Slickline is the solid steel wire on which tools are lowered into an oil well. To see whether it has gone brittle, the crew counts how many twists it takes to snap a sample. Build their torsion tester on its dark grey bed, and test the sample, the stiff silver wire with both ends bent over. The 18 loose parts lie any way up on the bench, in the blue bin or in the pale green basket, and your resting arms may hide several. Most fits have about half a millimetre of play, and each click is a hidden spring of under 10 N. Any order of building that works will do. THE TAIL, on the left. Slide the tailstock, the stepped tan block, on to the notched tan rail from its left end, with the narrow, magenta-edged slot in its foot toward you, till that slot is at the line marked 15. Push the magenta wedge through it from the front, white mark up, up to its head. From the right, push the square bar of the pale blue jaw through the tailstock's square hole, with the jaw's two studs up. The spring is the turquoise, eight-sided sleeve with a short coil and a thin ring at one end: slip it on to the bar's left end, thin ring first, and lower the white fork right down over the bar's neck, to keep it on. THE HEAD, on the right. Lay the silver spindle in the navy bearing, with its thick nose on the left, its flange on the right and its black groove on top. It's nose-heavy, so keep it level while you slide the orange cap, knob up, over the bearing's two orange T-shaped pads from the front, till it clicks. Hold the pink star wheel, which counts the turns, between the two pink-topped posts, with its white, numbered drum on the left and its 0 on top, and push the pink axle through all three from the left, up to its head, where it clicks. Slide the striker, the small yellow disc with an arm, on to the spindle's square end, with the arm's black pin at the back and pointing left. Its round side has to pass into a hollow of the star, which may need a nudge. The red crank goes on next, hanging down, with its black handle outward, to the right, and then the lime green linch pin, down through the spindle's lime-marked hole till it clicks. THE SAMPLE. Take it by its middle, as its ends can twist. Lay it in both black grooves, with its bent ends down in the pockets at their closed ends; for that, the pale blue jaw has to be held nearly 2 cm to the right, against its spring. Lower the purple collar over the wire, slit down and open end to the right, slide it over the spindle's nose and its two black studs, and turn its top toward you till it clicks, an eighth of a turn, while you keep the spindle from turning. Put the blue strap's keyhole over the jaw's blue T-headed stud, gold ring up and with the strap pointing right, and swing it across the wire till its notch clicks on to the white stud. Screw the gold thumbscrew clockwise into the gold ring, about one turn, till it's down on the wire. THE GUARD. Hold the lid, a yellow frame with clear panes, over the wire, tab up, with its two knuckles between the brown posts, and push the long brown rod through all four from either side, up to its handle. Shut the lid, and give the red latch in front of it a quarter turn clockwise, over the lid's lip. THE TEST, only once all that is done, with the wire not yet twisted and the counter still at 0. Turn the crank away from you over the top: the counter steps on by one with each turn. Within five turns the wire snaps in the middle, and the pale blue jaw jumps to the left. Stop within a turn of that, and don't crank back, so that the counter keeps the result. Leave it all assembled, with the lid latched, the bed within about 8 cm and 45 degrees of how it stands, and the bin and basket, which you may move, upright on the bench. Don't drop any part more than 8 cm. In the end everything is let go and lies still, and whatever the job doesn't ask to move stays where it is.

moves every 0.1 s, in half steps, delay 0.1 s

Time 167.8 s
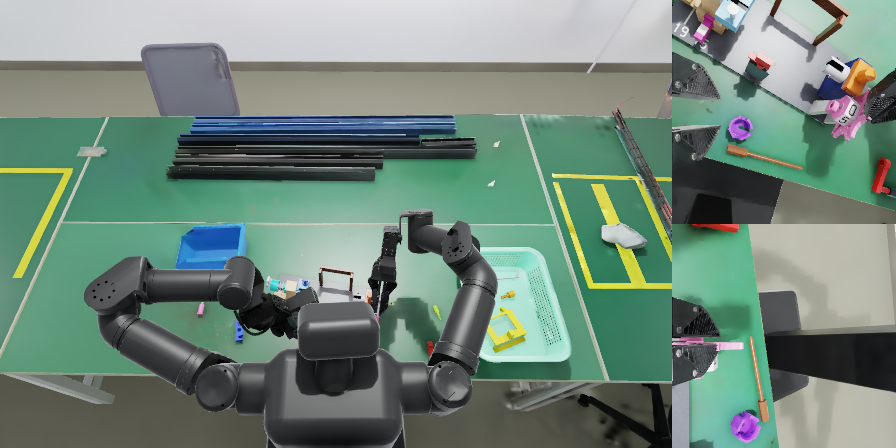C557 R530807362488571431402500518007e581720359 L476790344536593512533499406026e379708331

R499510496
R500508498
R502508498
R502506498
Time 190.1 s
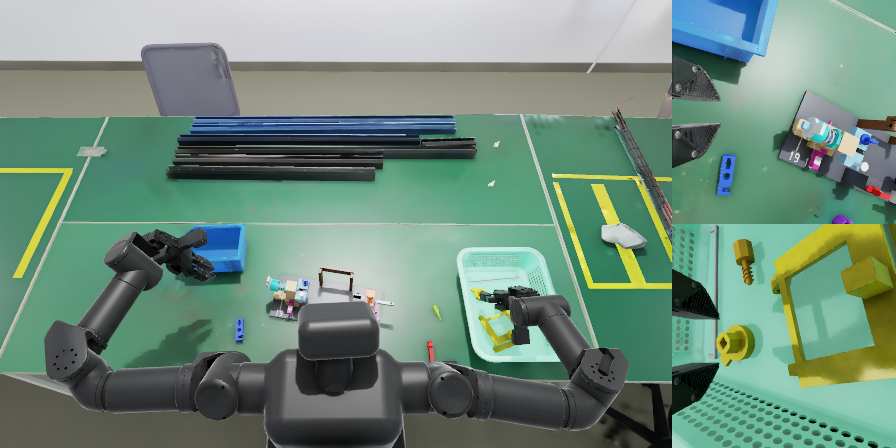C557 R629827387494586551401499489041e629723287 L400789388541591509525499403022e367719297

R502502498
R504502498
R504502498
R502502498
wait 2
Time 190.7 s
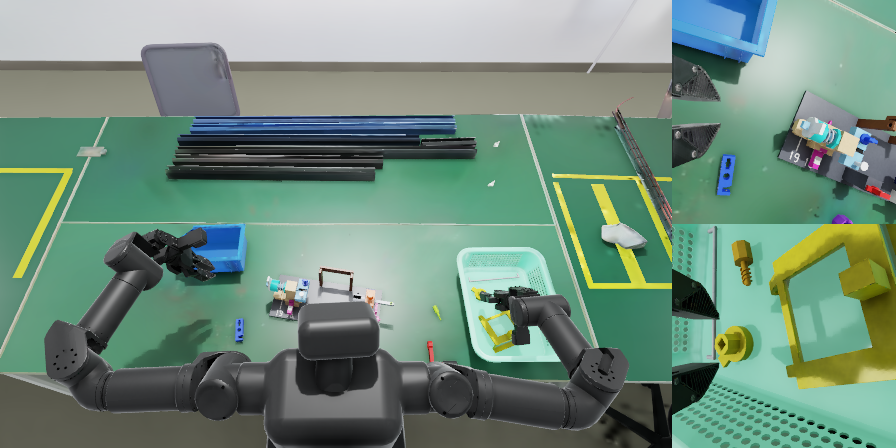C557 R629827387494586551401499489041e629723288 L400789388541591509525499403022e367719297

hold
R500514512
R501526524
R502524518498498498500
R503524508
R501522508
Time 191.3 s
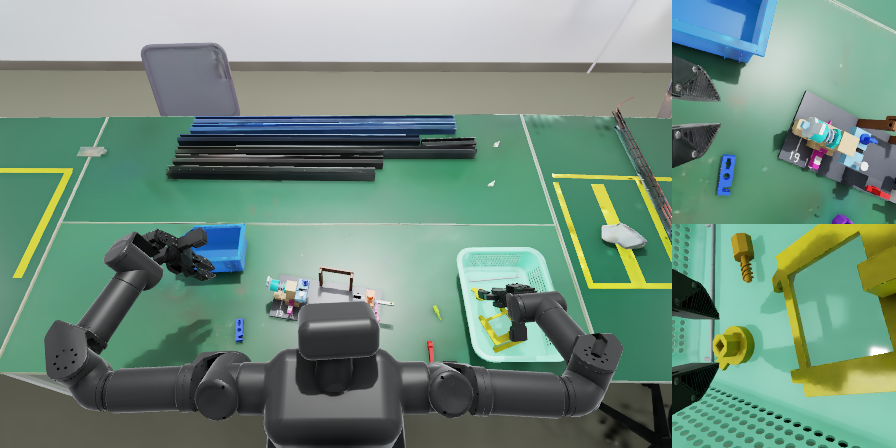C557 R629830391494586551401499488041e629721294 L400789388541591509525499403022e367719297

R501522506
R501520506
R501516504
R500514502
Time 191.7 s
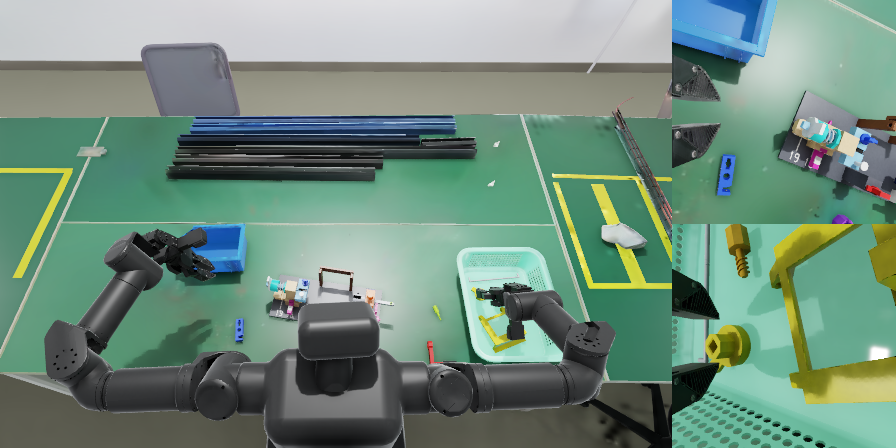C557 R629834393494586550401499488041e629719300 L400789388541591509525499403022e367719297

R501514504
R501516506
R502512502
R502506498
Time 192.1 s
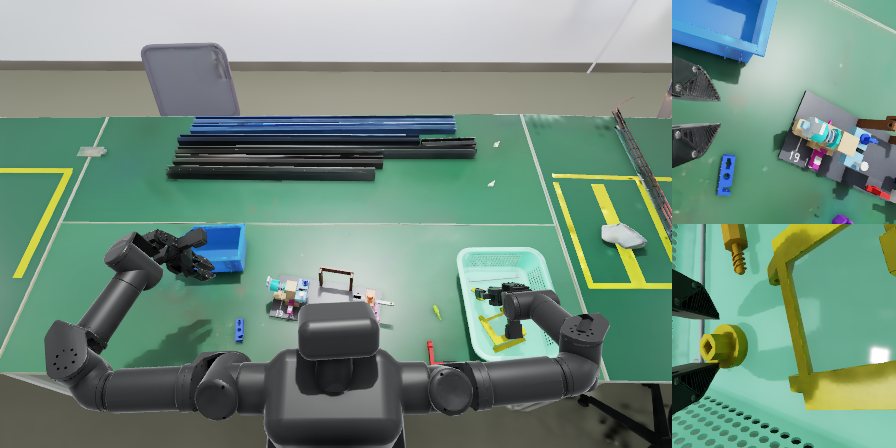C557 R629836394494586550401500488041e628719304 L400789388541591509525499403022e367719297

hold
R500500500500500500460
R500500500500500500460
R500500500500500500468
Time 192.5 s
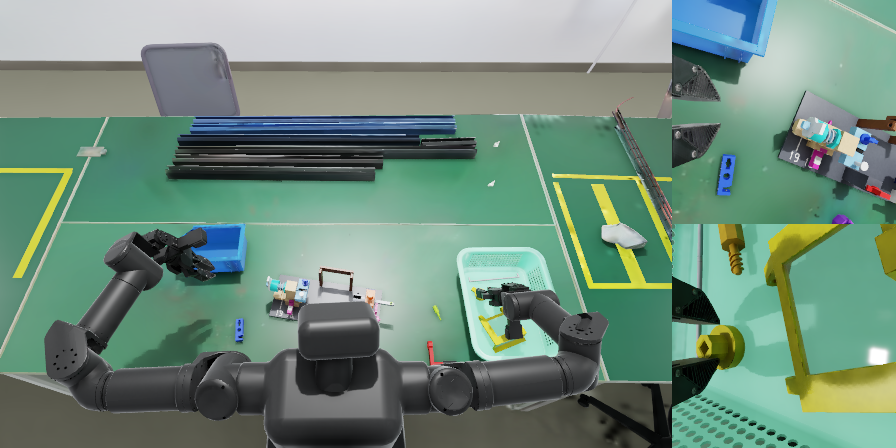C557 R629837394494586550401500488028e628719304 L400789388541591509525499403022e367719297

R500500500500500500477
R500500500500500500477
R500500500500500500477
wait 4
R500480500
R500460500
R497426508
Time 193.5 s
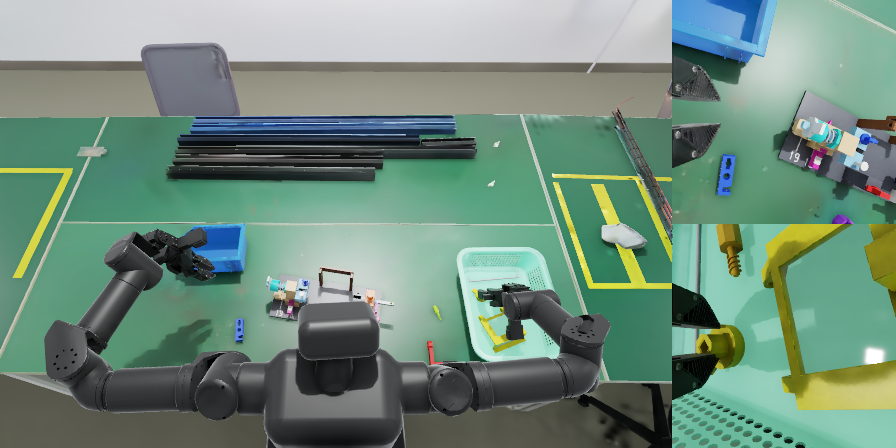C557 R629835392494587549401500488024e628719302 L400789388541591509525499403022e367719297

R496404513
R484384514504506512490
R469376510501510520490
R452398504496516529490
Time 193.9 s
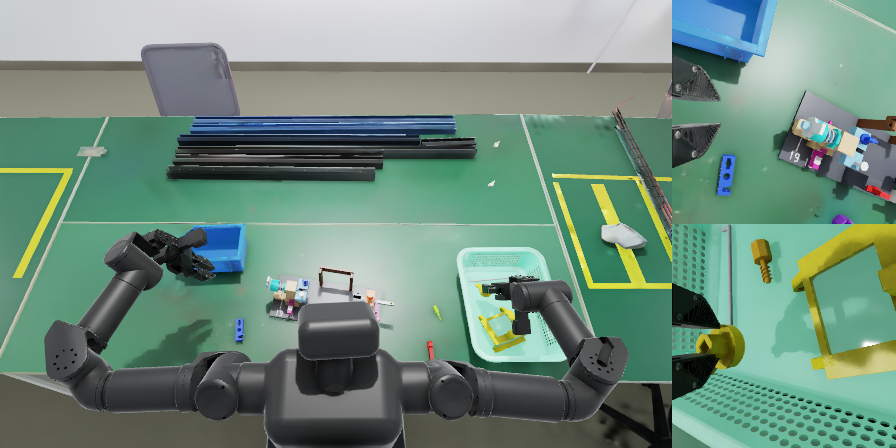C557 R627819391491588547401495491024e629721292 L400789388541591509525499403022e367719297

R441424497492520535490
R440448490487522540490
R440458488487524542490
R437472484485524542490
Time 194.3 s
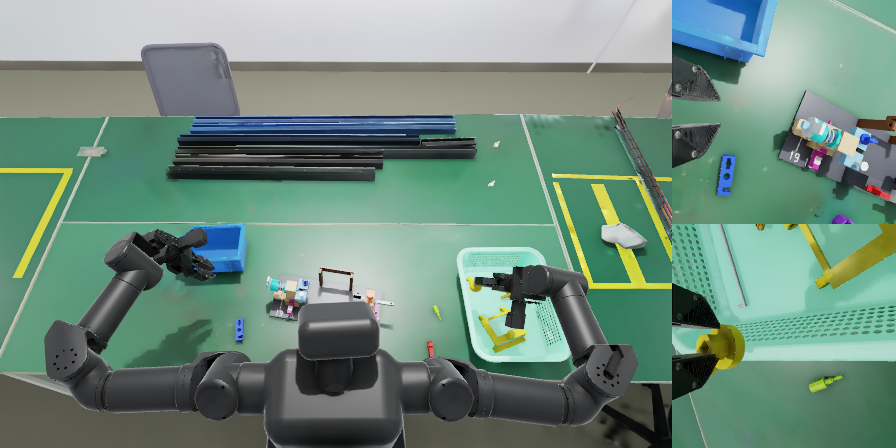C557 R614805389473587542406467507024e629721291 L400789388541591509525499403022e367719297

R433482480484524544490
R426496473480528549490
R419504468479530553490
R415508465477532555490
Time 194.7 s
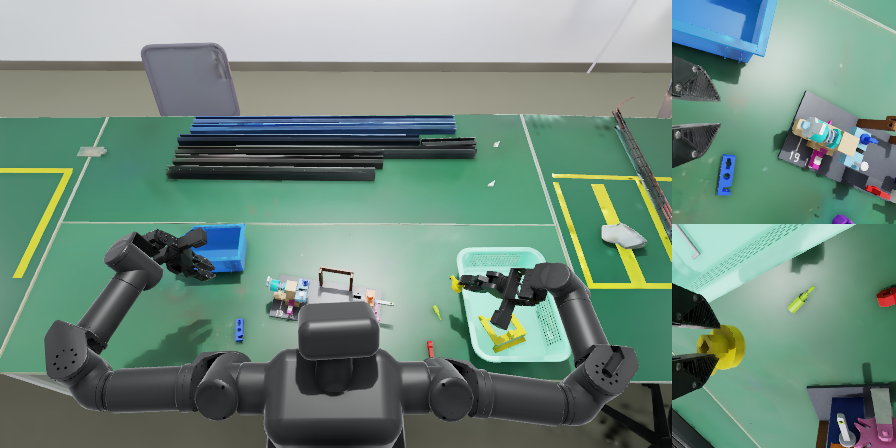C557 R597800385451578540426439529024e629722290 L400789388541591509525499403022e367719297

R415510465475532556490
R408522461475530558490
R406534462475530558490e496524482
R414556461476528551490e499512510
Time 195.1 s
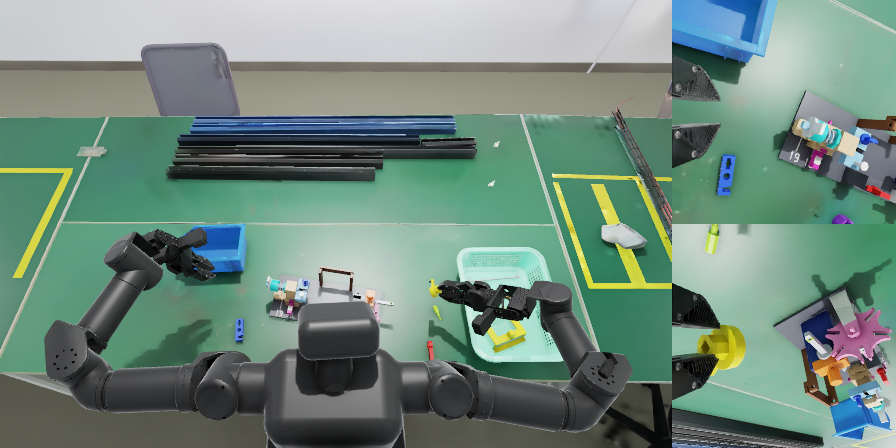C557 R579802380431559542466422553024e629724288 L400789388541591509525499403022e367719297

R422564470482524547490
R436566470482516535490
R451570464481510525490
R457560467484506518490e471496619
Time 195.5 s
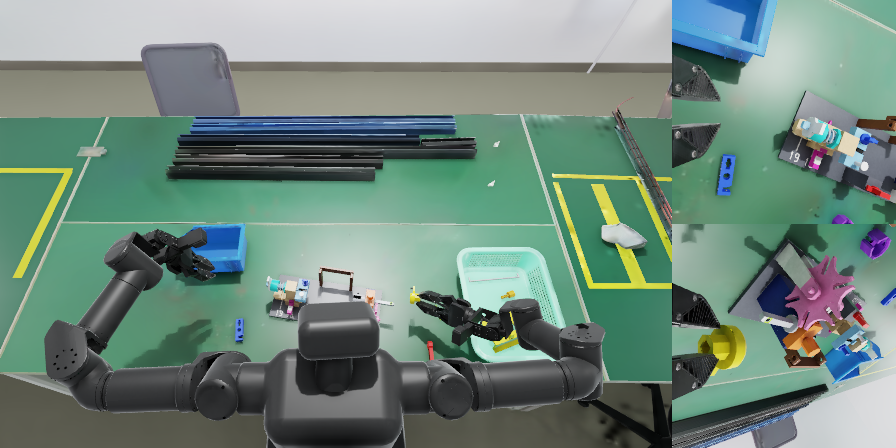C557 R565810377423539551502422563024e628720302 L400789388541591509525499403022e367719297

R456556469486504514490
R463536483491504509490
R467524492495502507490
R479510497
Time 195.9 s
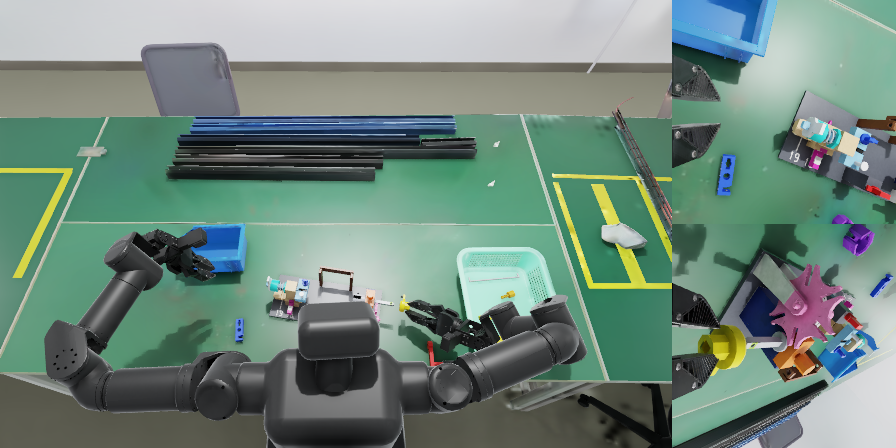C557 R557819373422536551512428568024e623721318 L400789388541591509525499403022e367719297

R490504497
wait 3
R496498502
R497500504498502498490
R497500504
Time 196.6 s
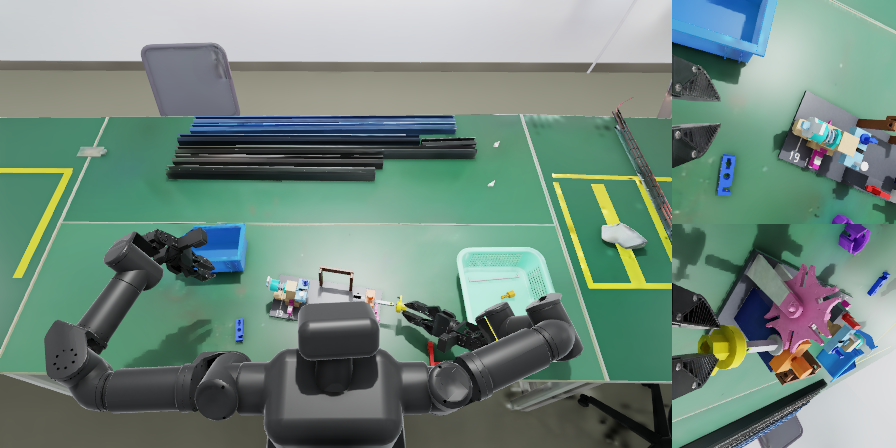C557 R555820373422536551513429569024e623722320 L400789388541591509525499403022e367719297

R497496506498502496490
R499498504
R501494504
hold
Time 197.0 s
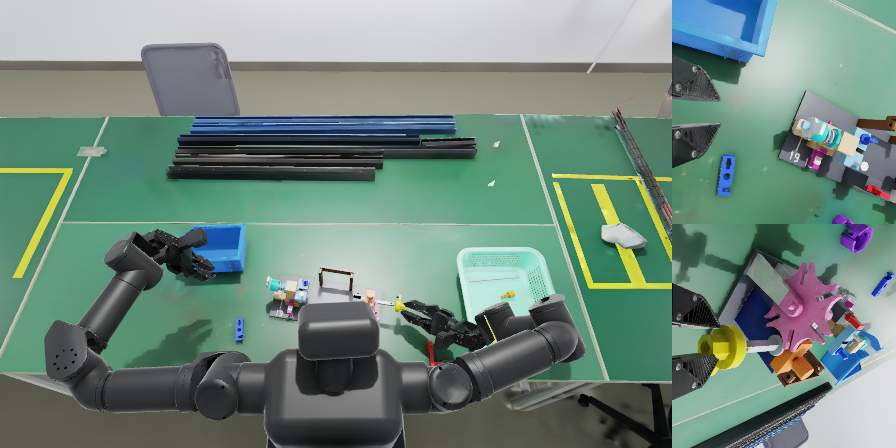C557 R554820374423538551512430570024e623721319 L400789388541591509525499403022e367719297

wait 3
R498500500
hold
R494500501
R492500501
R490500501
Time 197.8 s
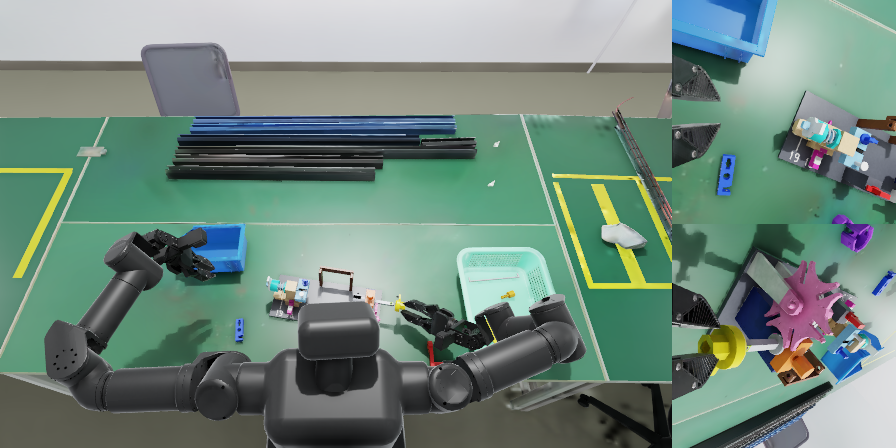C557 R554820374423538551512430570024e623721319 L400789388541591509525499403022e367719297

R492500503
R490500503
R490502501500500502490
R488502500
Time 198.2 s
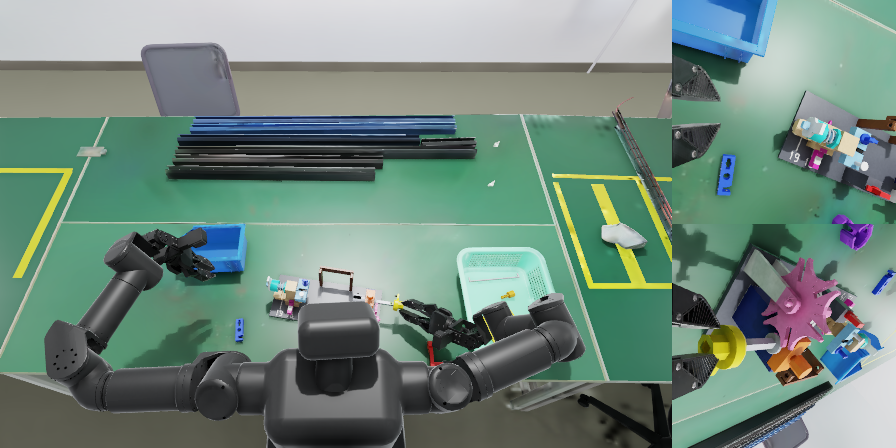C557 R553820374423538552512430570024e623721319 L400789388541591509525499403022e367719297

R488502500
R488502500
R490502499500500502490
R490502501
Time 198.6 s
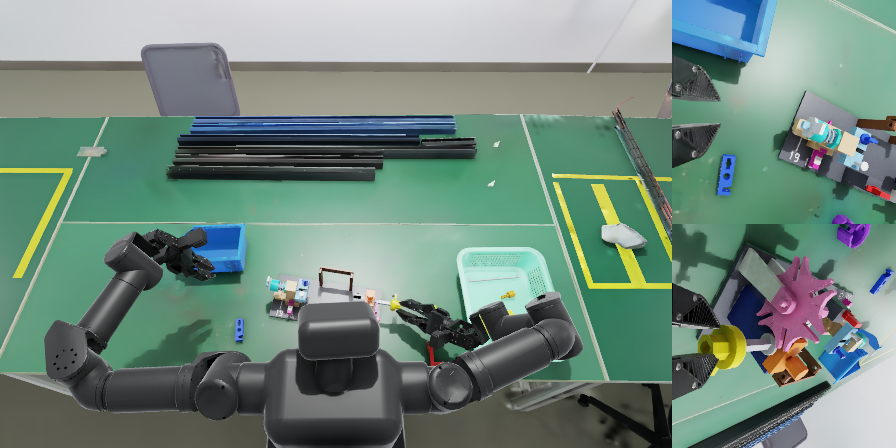C557 R551820375423537552513430570024e622722321 L400789388541591509525499403022e367719297

R490502501500498502490
R490502501
R490502499
R490502499500500502490
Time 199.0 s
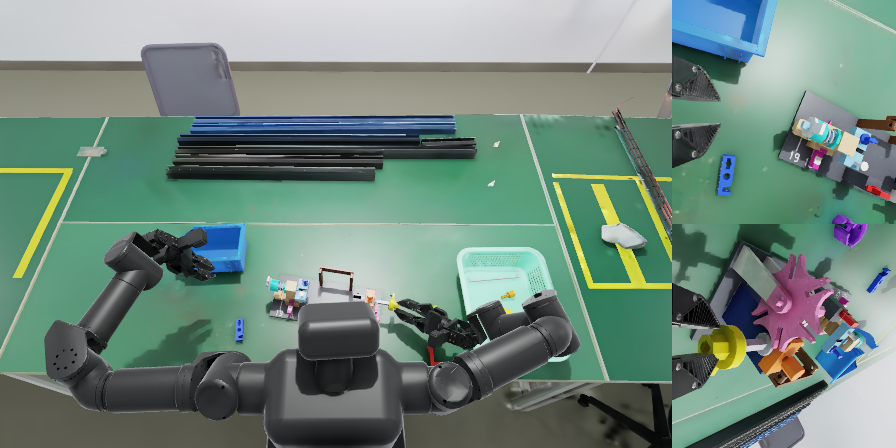C557 R549820375422536551513430570024e621722322 L400789388541591509525499403022e367719297

R488502500
R486502500
R488500502
R488500500500500502490
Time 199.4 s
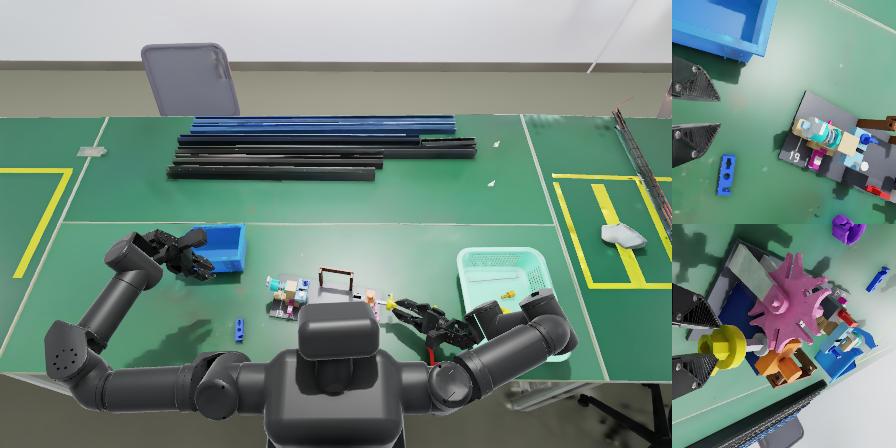C557 R547820375422535551514429570024e621723323 L400789388541591509525499403022e367719297

R486500500
R486498500
R486498500
R482498500
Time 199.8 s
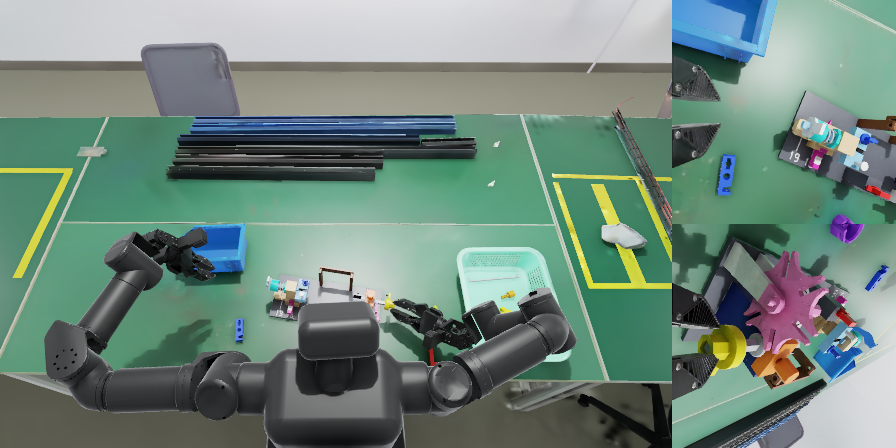C557 R546820375422535552514429569024e620723324 L400789388541591509525499403022e367719297

R480498503
R482498500
R482498500
R482498500
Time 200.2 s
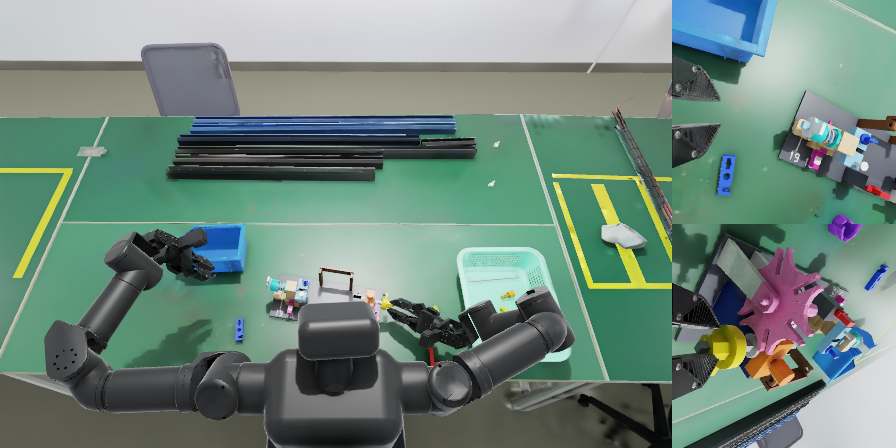C557 R543820376422535552514429569024e620723325 L400789388541591509525499403022e367719297

R484498500
R486498500
R486498500
R486498500
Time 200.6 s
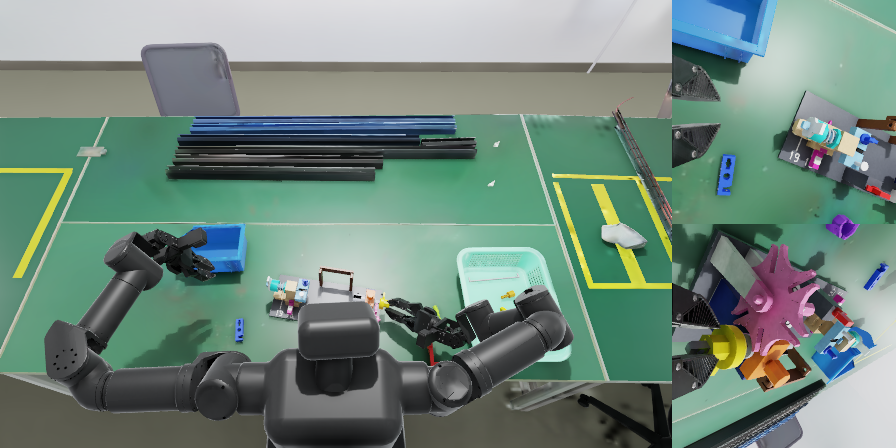C557 R541820376422535552514429569024e619724326 L400789388541591509525499403022e367719297

R488498500
R488498500
R488498500
R488498500
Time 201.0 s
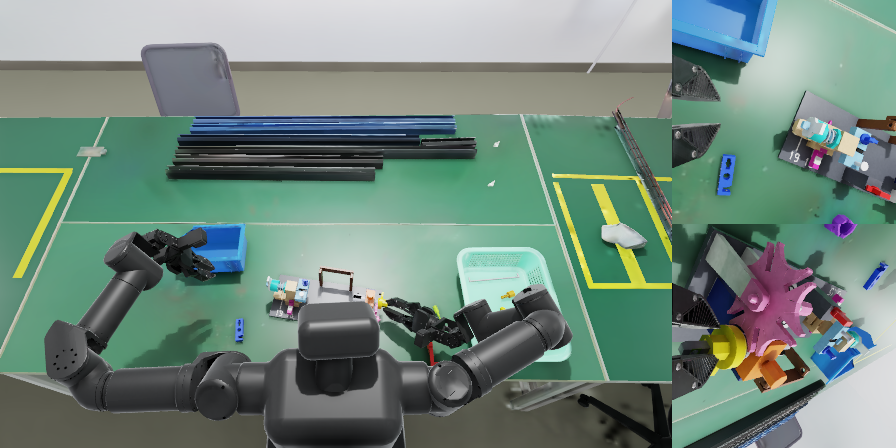C557 R540820376422535552514429569024e619724327 L400789388541591509525499403022e367719297

R488498500
R488498500
R486498502
R490498499
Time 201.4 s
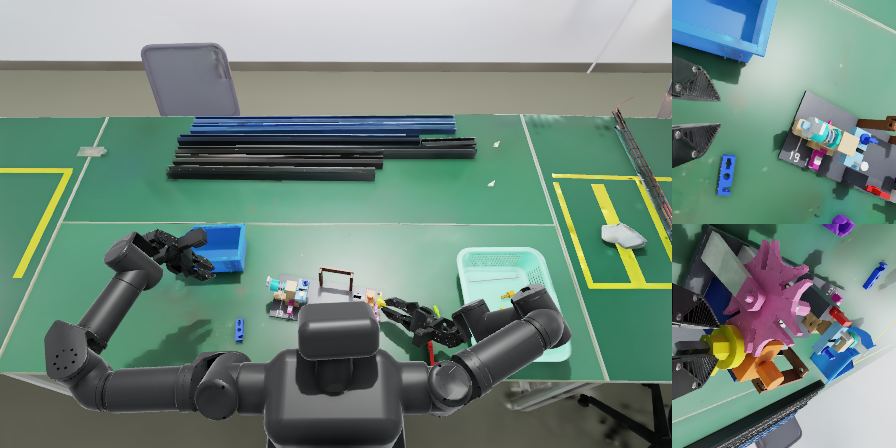C557 R538820377422535552514429569024e619724327 L400789388541591509525499403022e367719297

R494498499
R494498499
R494498499
R494498499
R496498499
R496498499
R496498499
R498498500
R500500500
R500500500500500500520
R500500500500500500520
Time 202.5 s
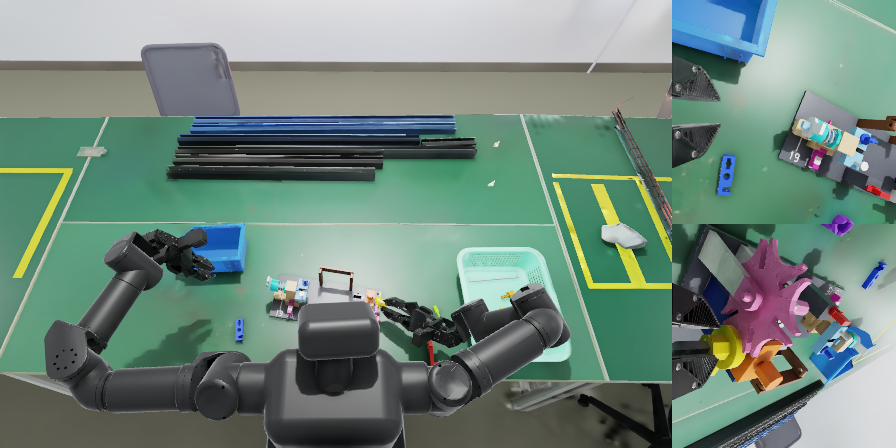C557 R538821377422535552514430570024e618724328 L400789388541591509525499403022e367719297

R500500500500500500518
R502500502500500500507
hold
hold
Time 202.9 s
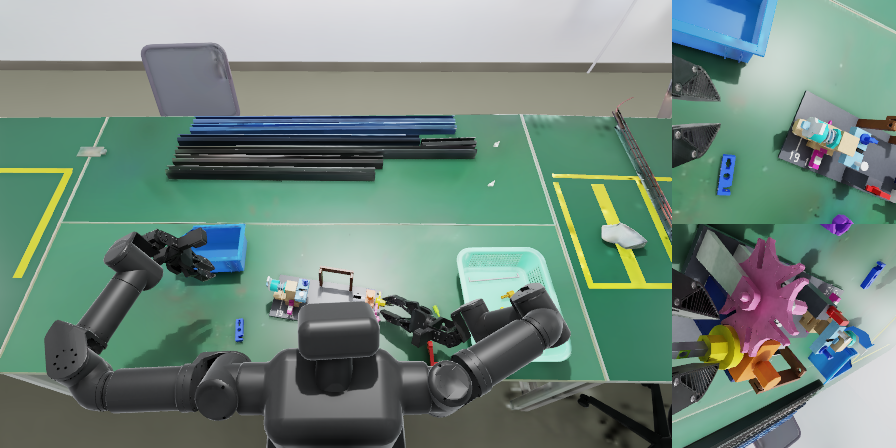C557 R538820377422535551514430570041e619724327 L400789388541591509525499403022e367719297

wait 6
R515494490
R528488480
R548482468498506500500
R559478458496510502500
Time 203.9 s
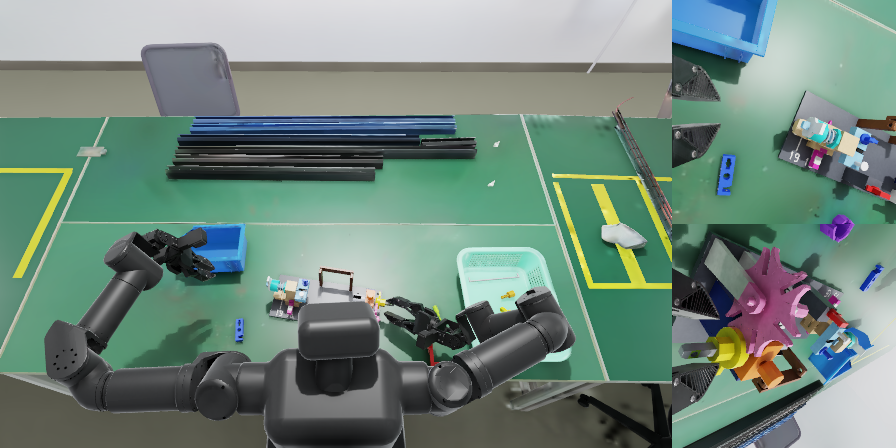C557 R542819374422535551514430570041e621723323 L400789388541591509525499403022e367719297

R562486450489524509488
R556498448484538514488
R547510442476548519490
R543518440472554520500
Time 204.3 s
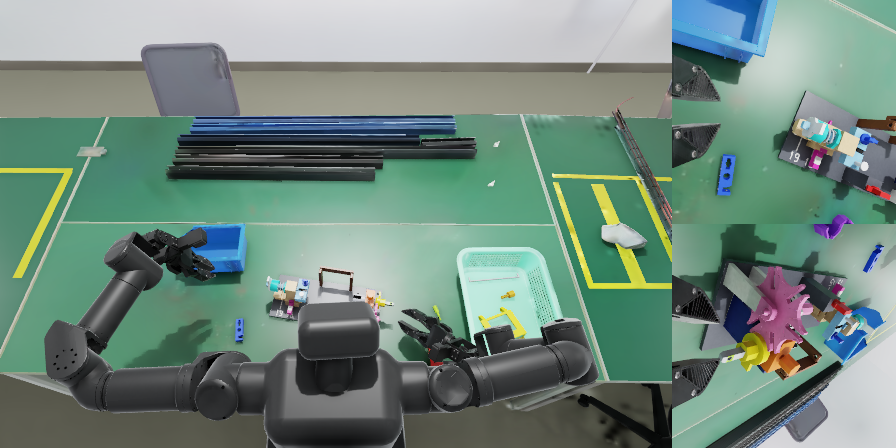C557 R553817364431535563533438571032e627722304 L400789388541591509525499403022e367719297

R538522437471558522500e507516394
R538522439471560524500e499512415
R534522437471556522500
R536524435471556522500
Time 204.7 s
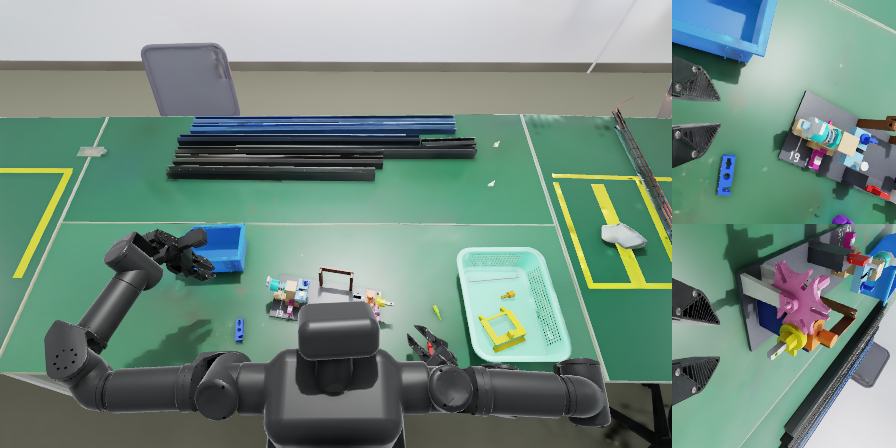C557 R562822353455541579569460560030e629725285 L400789388541591509525499403022e367719297

R535526431469556522500e487504415
R538526433469556522500e483502415
R533522439473552522500
R531520444474550519500
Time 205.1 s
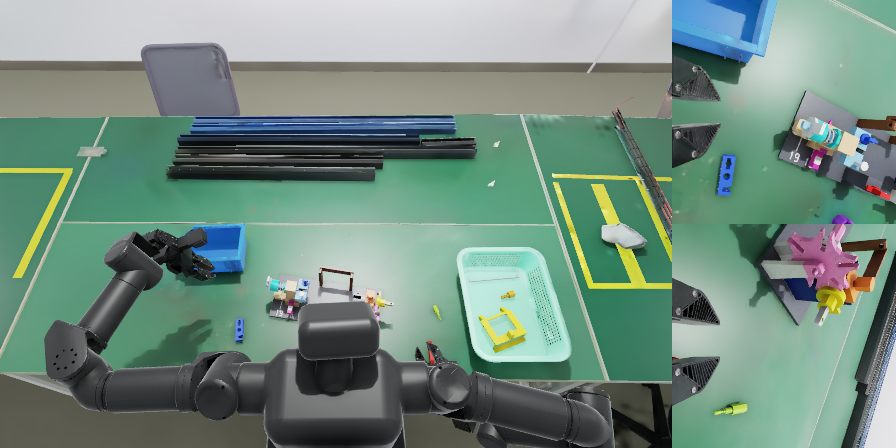C557 R570827341480553582593482534030e627725270 L400789388541591509525499403022e367719297

R524516453480542517500
R519512461484534514500
R517512472485526510500
R512510480489520507500
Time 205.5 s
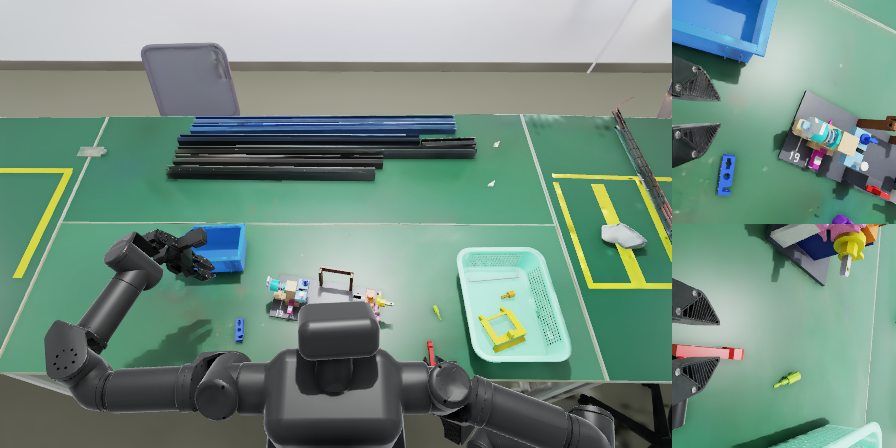C557 R576830332497563578600496508030e624725262 L400789388541591509525499403022e367719297

R507514495493514505500
R505520505495510505500
R499510510
R501502504
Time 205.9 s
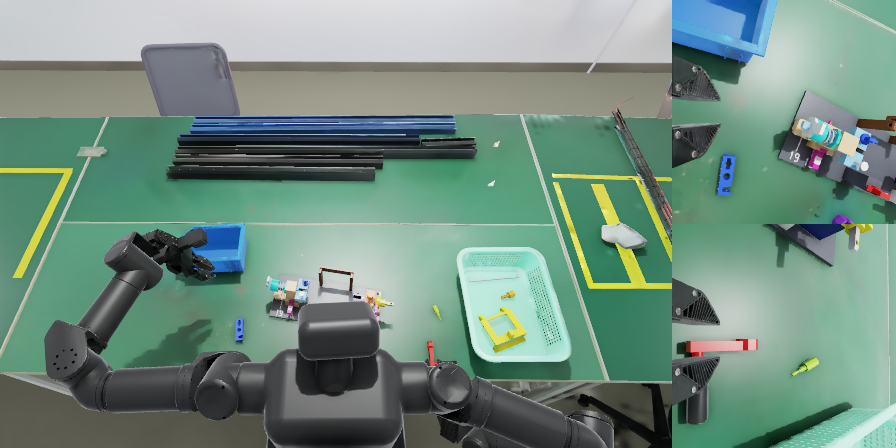C557 R578833331501567574600500498030e623726260 L400789388541591509525499403022e367719297

hold
hold
R500510514
R500516528
R499510526
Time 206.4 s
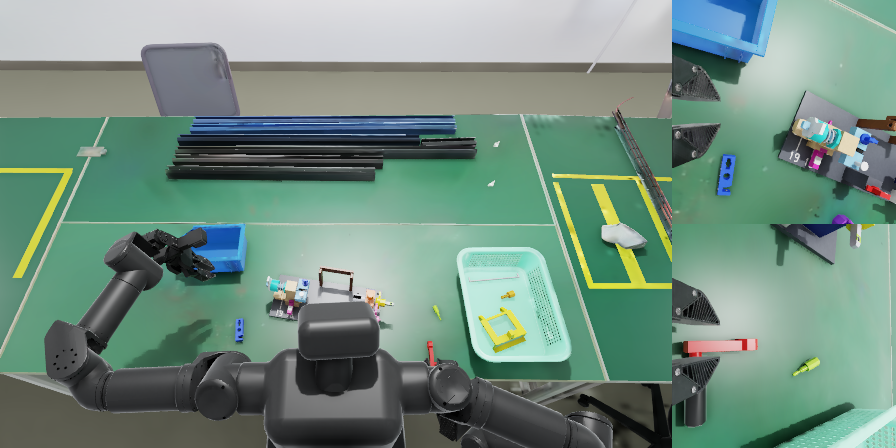C557 R578835333501567574600500498030e623728260 L400789388541591509525499403022e367719297

R501510522
R500516518
R501514520
R500512516
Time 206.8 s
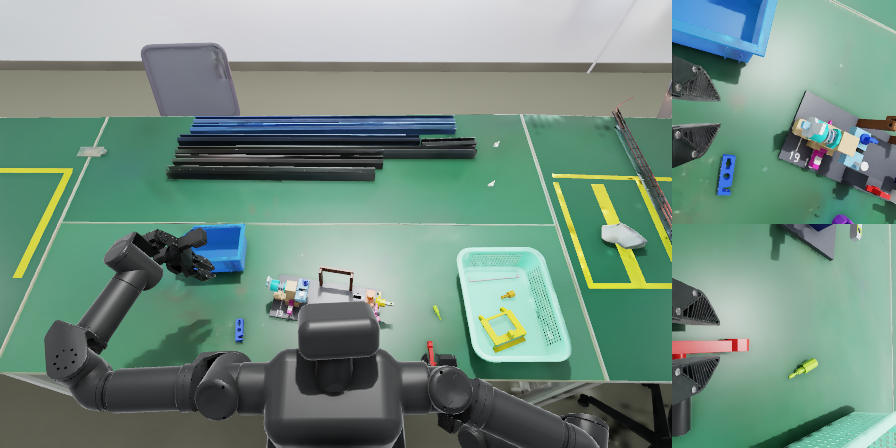C557 R578837337501567574600500498030e622731260 L400789388541591509525499403022e367719297

R499508510
R499506508
R499508510
R499510510
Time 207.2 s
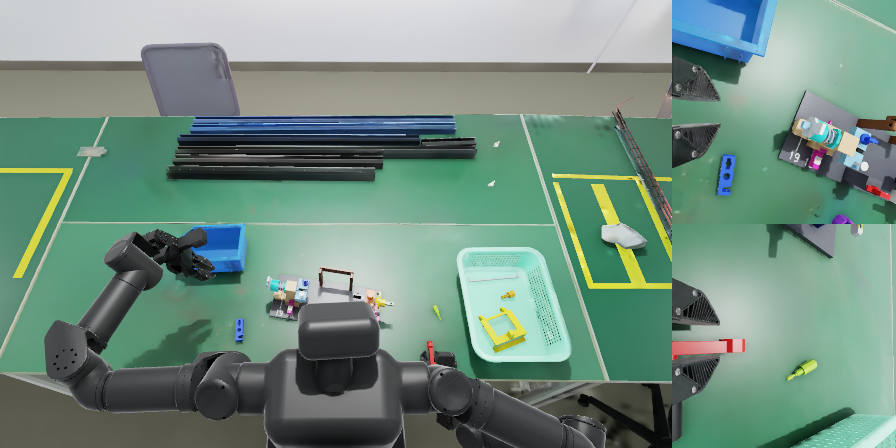C557 R578839339501567574600500498030e621733259 L400789388541591509525499403022e367719297

R501506508
R500504502
R500504500
R500506500
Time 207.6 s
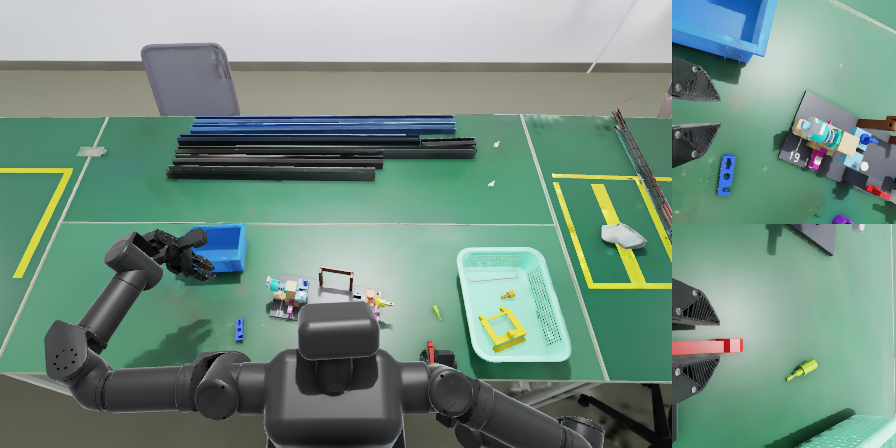C557 R578840341501567574600500498030e621735259 L400789388541591509525499403022e367719297

R498506500
R498504500500498500470
R500502500500498500470
R500500500500500498479
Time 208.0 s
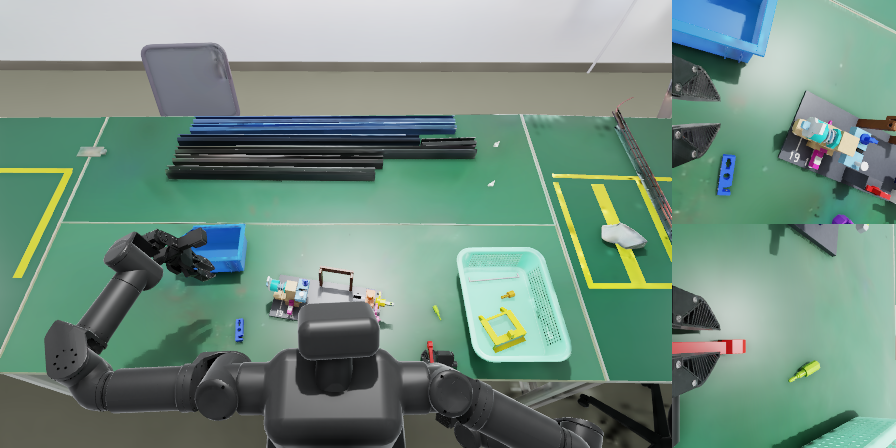C557 R578841341501567574600500499016e620735259 L400789388541591509525499403022e367719297

R500500500500500498489
R498500500500500500489
R498500500500500500489
hold
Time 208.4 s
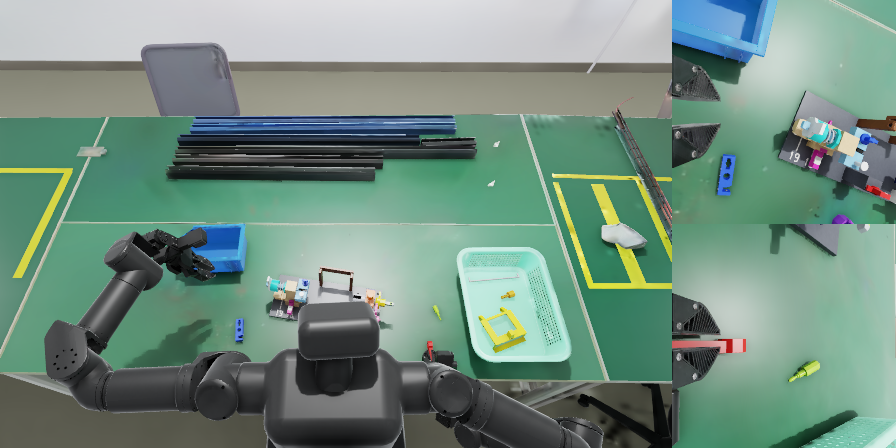C557 R578841341501567574600500499012e621735259 L400789388541591509525499403022e367719298

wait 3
R500480500 L520496501499498496517
R500462500 L539492503497498494517
R487442512506494499490 L563484506493498491513
R474434519512490498490 L580480508491498489505
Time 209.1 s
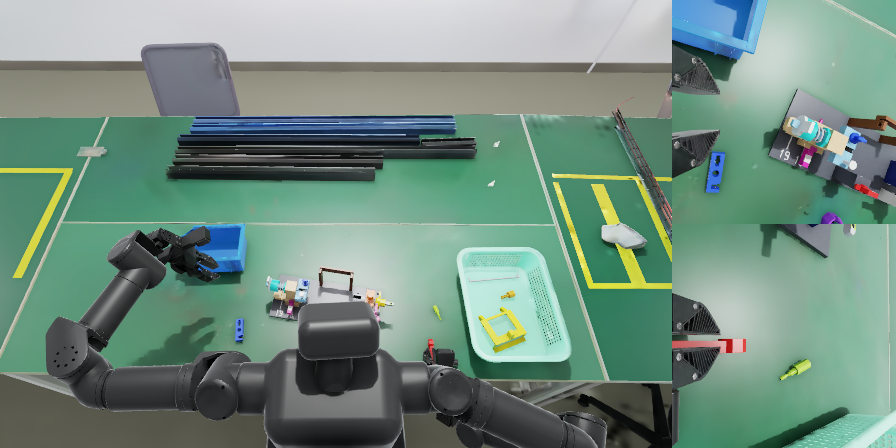C557 R577834342501566575600499500012e623732262 L408788389545589508527495404038e367716301

R451430539522482497490 L602476509490498485500
R434430553528476494490 L620472511488496483500
R428430566531472494490 L628470510486496482500
R426430570535472493490 L631470511484498482500
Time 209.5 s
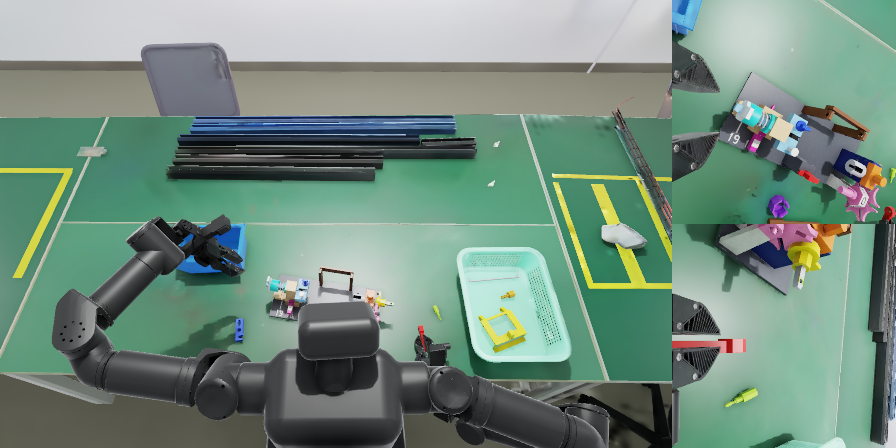C557 R567822350492554584599495513012e624731265 L428782391555584503529485405039e370709310

R424432570535472493490e485542490 L629472512484496482500
R425432572535474493490 L629470514486496482500
R427428574535474493490 L629472512486496482500
R427428574535472493490 L631472513486496482500
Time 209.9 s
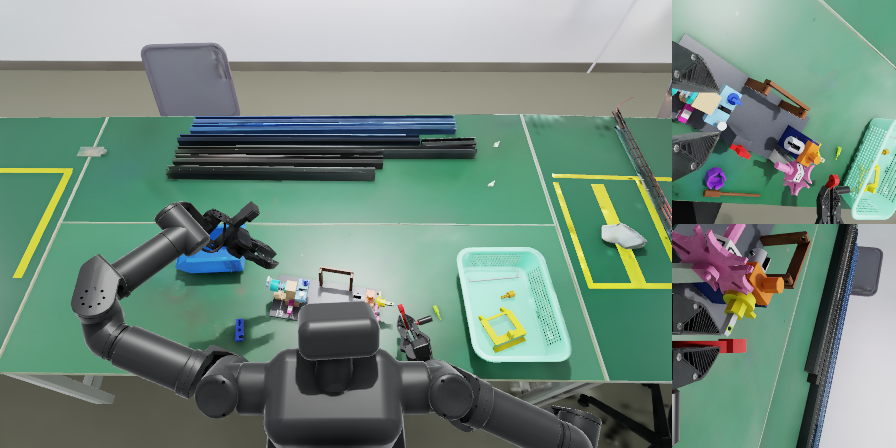C557 R551808363476533591594484531012e622738264 L455776393566575496528470409039e377701325

R427428572535472493490 L629472514485496480500e553476570
R429430572535474493490 L629470514485496480500e557482565
R434434569533476494490 L615478514486496484500
R440438564531478494490 L610478512488496485500
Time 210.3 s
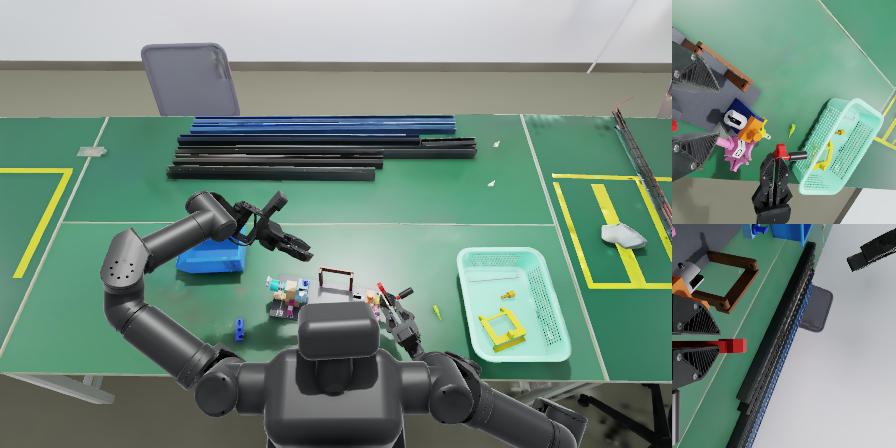C557 R535795376458513590585471544012e619748268 L482769396577564491526456414039e387698339

R447446557528480494490 L588486509490496487500
R452452551524482495490 L573490505493498489500
R461458541520486497490 L551500504495498495500
R466462537518488498490 L540506501
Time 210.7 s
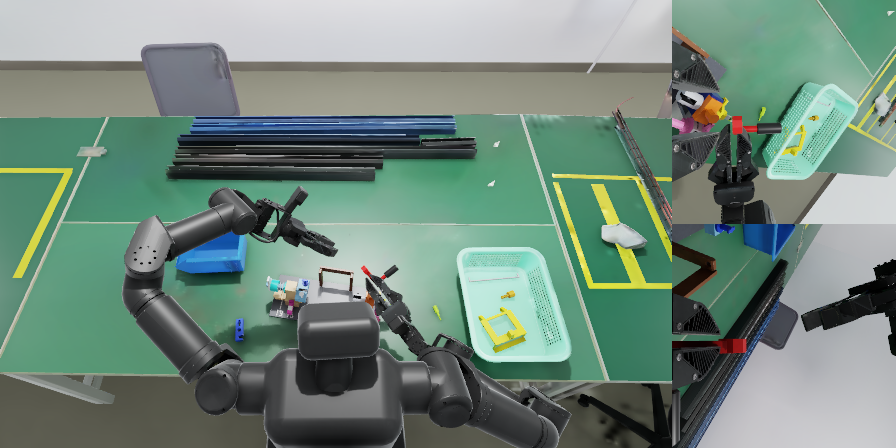C557 R524785386446499584577459549012e615758275 L499767397582556489524449418039e395698347

R472470530516490498490 L526508501
R475472527514490498490 L520508499500500498500
R479476523512490498490 L510504501
R480478521510492499490 L504502499
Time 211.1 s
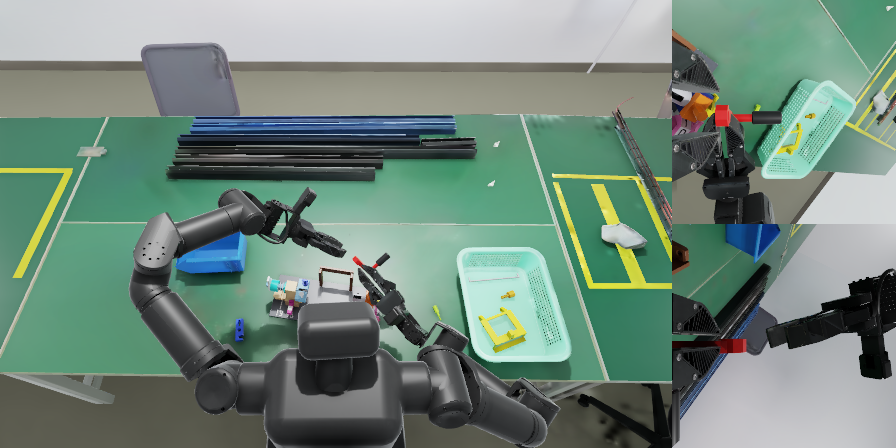C557 R518780392439492579572453551012e612763280 L504768397582556489524448418039e398699349

R490488513506496499490
R497494504
hold
hold
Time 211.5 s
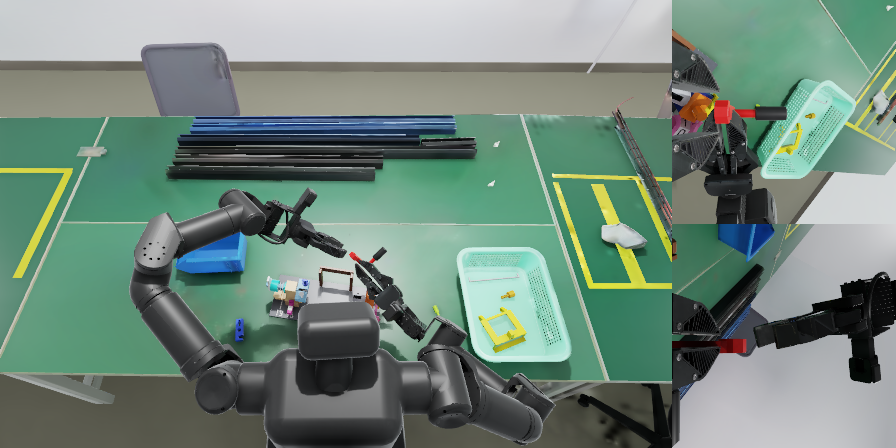C557 R517778394437490577571451551012e611764282 L504768397582555489524448418039e398700350

hold
L516512498498500498500
L528522498496502497500
L520520497
L516514498
L518512500
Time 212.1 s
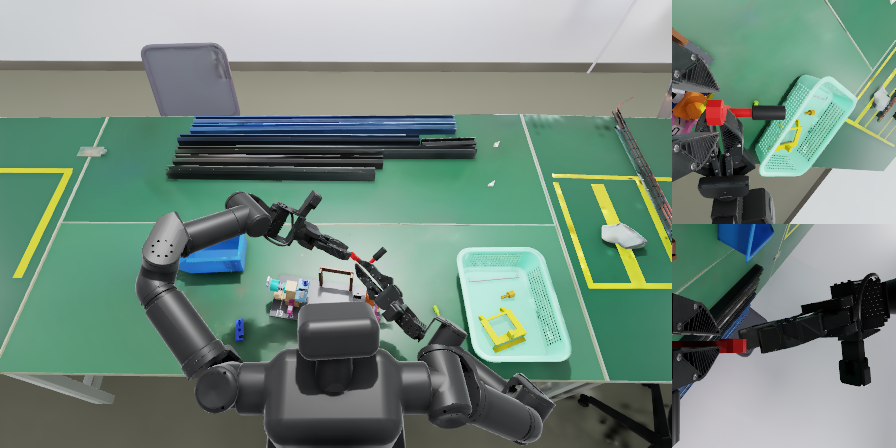C557 R517778394437490577571451551012e611764282 L508771397583554487522446419039e401702352

L520512497
L510508499
L508506499
L510506501
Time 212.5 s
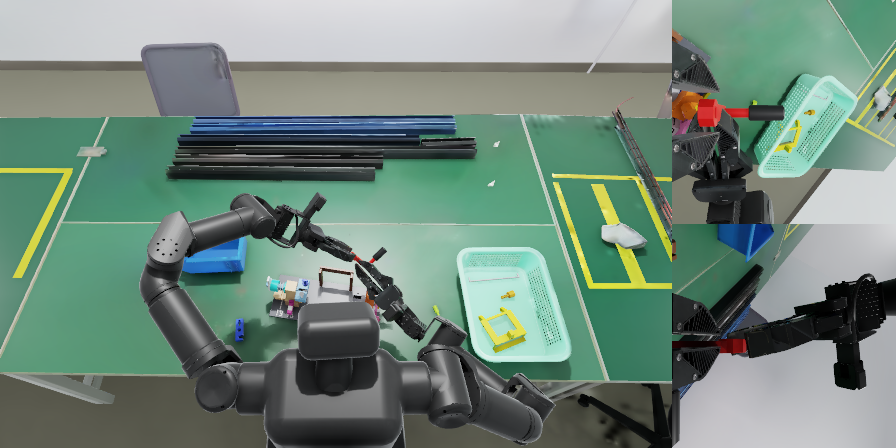C557 R517778394437490577571451551012e611764282 L511773396583554487522446419039e402703353

L514508498
L512508498
L512508498
L508506499
